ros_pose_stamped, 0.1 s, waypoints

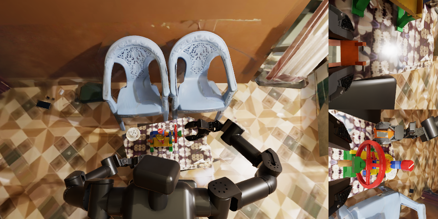R 404 -156 257, 1 77 -64, 100 4 7, 55. L 231 101 13, 9 -74 -67, -99 -11 0, 52. Camera 35 -27 1405, 43 2 -90, 2 -100 -1
right_pose: {position: {x: 0.4037, y: -0.1559, z: 0.2566}, orientation: {x: -0.618, y: -0.661, z: -0.316, w: 0.284}}
right_gripper: {position: 0.0552}
left_pose: {position: {x: 0.2313, y: 0.1014, z: 0.0129}, orientation: {x: 0.681, y: -0.609, z: 0.305, w: 0.270}}
left_gripper: {position: 0.0515}

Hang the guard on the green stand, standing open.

right_pose: {position: {x: 0.4031, y: -0.1563, z: 0.2559}, orientation: {x: -0.617, y: -0.661, z: -0.317, w: 0.286}}
left_pose: {position: {x: 0.2327, y: 0.1035, z: 0.0429}, orientation: {x: 0.683, y: -0.609, z: 0.301, w: 0.270}}
left_gripper: {position: 0.0100}
